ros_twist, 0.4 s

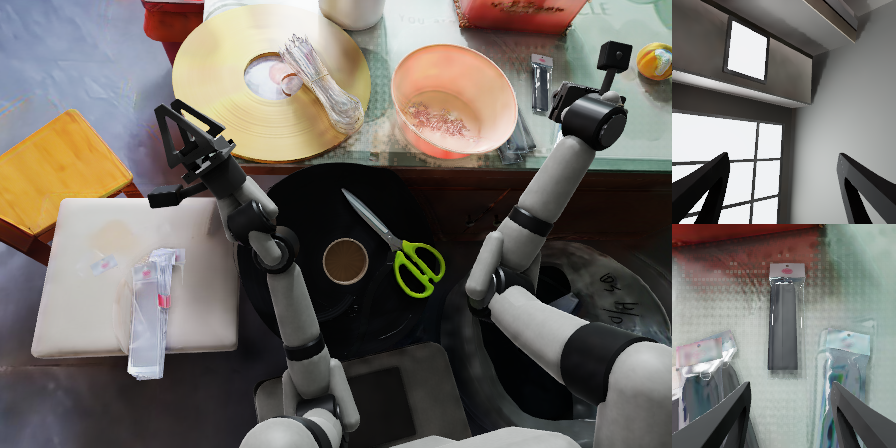R 549 -448 92, 71 -30 -64, -39 -92 1, 51. L 546 257 201, 71 46 53, -66 17 73, 68. Camera 150 173 719, 34 -18 -92, -22 -97 11

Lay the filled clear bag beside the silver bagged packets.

right_twist: {linear: {x: -0.001, y: 0.002, z: -0.007}, angular: {x: 0.01, y: 0.00, z: 0.00}}
right_gripper: {position: 0.052}
left_twist: {linear: {x: 0.000, y: 0.000, z: 0.000}, angular: {x: 0.00, y: 0.00, z: 0.00}}
left_gripper: {position: 0.068}
